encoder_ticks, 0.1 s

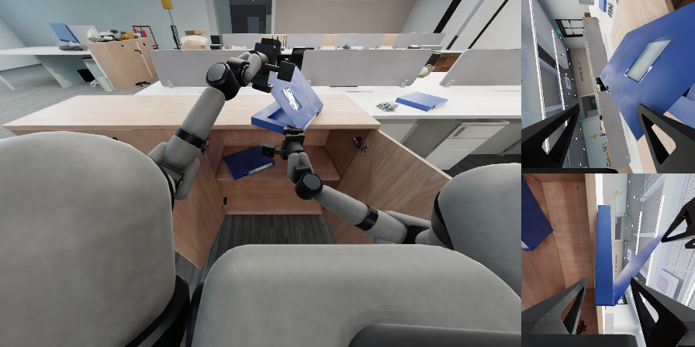R joints -13 35 -50 -130 -75 50 -14, 571 -41 915, 99 15 2, -2 -1 100, 70. L joints -39 21 -16 -110 -47 0 -52, 680 10 1105, 80 -54 -27, -18 22 -96, 89. Torso joints 480. Base. Camera 63 59 1219, 70 0 -72, 0 -100 0
1895,2450,1482,573,1194,2612,1889,70,1600,2292,1869,792,1515,2043,1459,89,480,0,0,2048

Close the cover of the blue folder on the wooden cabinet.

1922,2515,1527,534,1259,2544,1926,75,1602,2296,1870,810,1520,2029,1459,89,480,0,0,2046
